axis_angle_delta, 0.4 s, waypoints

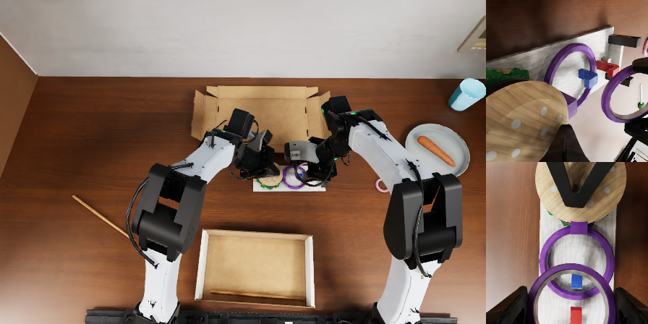R 389 -98 75, -4 40 -92, 100 3 -3, 59. L 388 -21 58, -5 -72 -69, -2 -69 72, 0. Camera 42 55 868, 42 2 -91, 2 -100 -1

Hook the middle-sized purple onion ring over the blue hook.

right position: 0.4 0.1 -0.4; rotation: -0.31 -0.84 -0.44 1.8; gripper: 5.2
left position: 0.3 1.0 -1.1; rotation: 0.86 0.00 0.51 2.9
